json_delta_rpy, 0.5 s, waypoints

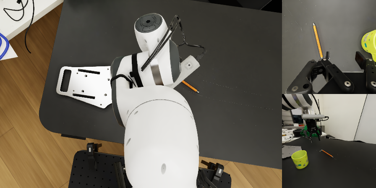R 478 -27 150, -17 -27 -95, -74 67 -6, 62. Camera 275 45 998, 16 2 -99, 15 -99 0

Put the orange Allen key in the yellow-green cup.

{"arm": {"position": {"x": 62.9, "y": -35.4, "z": -78.1}, "rotation": {"roll": -2.4, "pitch": 7.2, "yaw": 13.9}}}
